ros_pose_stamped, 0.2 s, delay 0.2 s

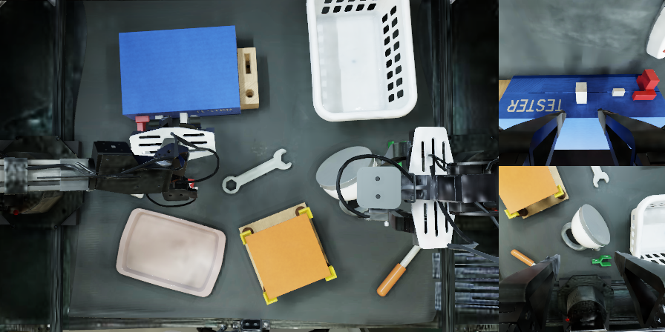R -6 -207 279, 0 25 -97, 100 1 0, 64. L 127 142 90, 50 3 -87, -5 100 1, 36. Camera 0 -2 857, 4 1 -100, 0 -100 -1
right_pose: {position: {x: -0.0058, y: -0.2065, z: 0.2791}, orientation: {x: -0.699, y: -0.704, z: -0.088, w: 0.088}}
right_gripper: {position: 0.0638}
left_pose: {position: {x: 0.1271, y: 0.1425, z: 0.0898}, orientation: {x: -0.023, y: 0.966, z: 0.009, w: 0.258}}
left_gripper: {position: 0.0365}

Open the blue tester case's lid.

right_pose: {position: {x: -0.0060, y: -0.2067, z: 0.2788}, orientation: {x: -0.698, y: -0.705, z: -0.088, w: 0.087}}
left_pose: {position: {x: 0.1274, y: 0.1416, z: 0.0616}, orientation: {x: -0.023, y: 0.966, z: 0.007, w: 0.257}}
left_gripper: {position: 0.0357}
